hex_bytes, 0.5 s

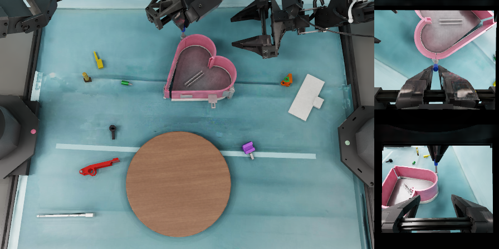R 152 730 454, -96 28 0, 0 1 100, 65. L 22 711 453, 18 96 -19, -77 2 -64, 9. Camera 815, 4 96 27, 100 -4 0

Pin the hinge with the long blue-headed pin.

8008008008008008000187DB7FD891800800800FFF
